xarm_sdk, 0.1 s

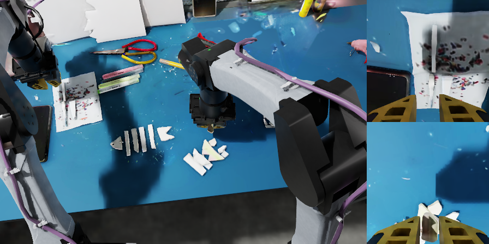R 316 -44 61, -2 -1 -100, -3 -100 1, 12. L 423 377 81, -2 0 -100, 29 -96 0, 16. Camera 0 -5 719, 44 4 -90, 2 -100 -3
right.set_servo_cartesian([316.2, -44.4, 61.4, 179.5, 1.0, -1.8])
right.set_gripper_position(113)
left.set_servo_cartesian([422.8, 377.2, 80.7, -179.9, 1.0, 16.9])
left.set_gripper_position(148)

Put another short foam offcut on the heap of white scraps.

right.set_servo_cartesian([313.2, -46.5, 76.9, 179.8, 0.6, -1.8])
right.set_gripper_position(74)
left.set_servo_cartesian([422.7, 377.4, 80.5, -179.9, 1.1, 16.9])
left.set_gripper_position(150)
